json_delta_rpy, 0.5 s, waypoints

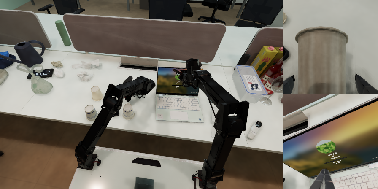R 512 -171 192, 73 12 -67, -18 -91 -37, 0. L 486 180 28, 38 70 -61, 87 -49 -1, 87. Camera -195 -12 810, 65 9 -76, 14 -99 0

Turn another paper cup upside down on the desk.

{"right": {"position": {"x": 0.0, "y": 0.0, "z": -0.1}, "rotation": {"roll": 0.0, "pitch": 0.1, "yaw": -0.1}}, "left": {"position": {"x": 0.6, "y": 3.8, "z": 5.3}, "rotation": {"roll": 1.6, "pitch": -0.8, "yaw": 0.0}, "grip": 1.00}}
